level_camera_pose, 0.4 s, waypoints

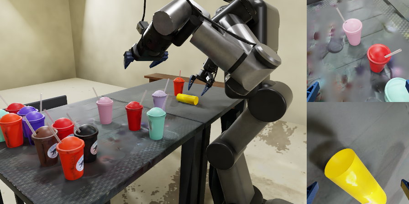R 281 367 1403, -43 90 -2, -87 -42 -26, 101. L -53 122 829, -42 59 69, 87 3 50, 101. Camera 459, 0 30 95, 100 -1 0
R570592601457590498413458474101 L487530457458559569587503550101

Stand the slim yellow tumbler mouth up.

R570596603467594510431484430101
